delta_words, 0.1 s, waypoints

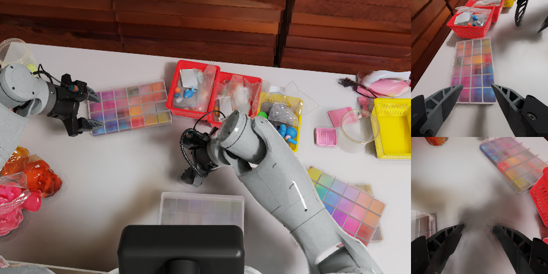R -37 1043 478, -48 86 17, 34 0 94, 62. L -264 1002 603, 54 80 27, 19 20 -96, 57. Camera 1059, 0 88 47, 100 0 0

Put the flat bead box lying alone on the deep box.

R right 0 tipaway 0 open 2 L right 24 up 7 away 62 tipnear 5 ccw 44 tipright 5 open 21
